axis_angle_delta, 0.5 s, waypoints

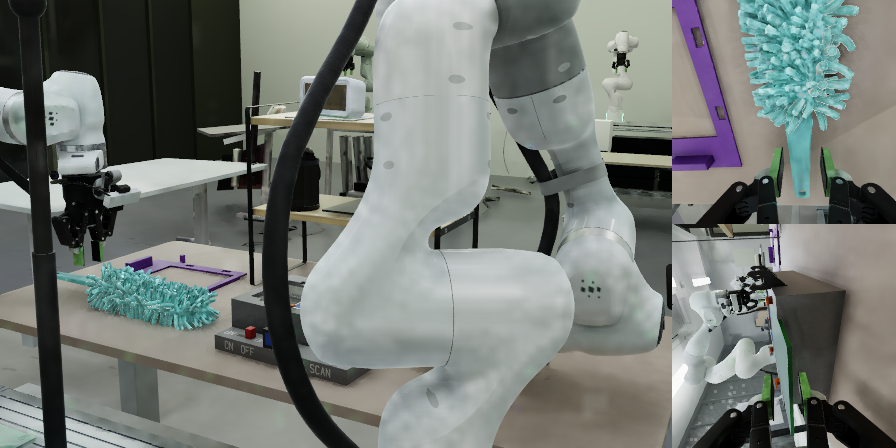R 347 -237 74, -7 99 -14, 1 -14 -99, 29. L 337 431 81, 0 0 -100, -100 3 0, 40. Camera -639 -652 458, 85 47 -22, 49 -87 0

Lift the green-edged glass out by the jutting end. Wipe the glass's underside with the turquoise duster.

right position: 0.1 0.0 0.0; rotation: 0.09 -0.08 -0.99 0.3; gripper: 3.0
left position: 0.2 0.1 -4.1; rotation: 0.52 -0.66 0.55 0.1; gripper: 5.6
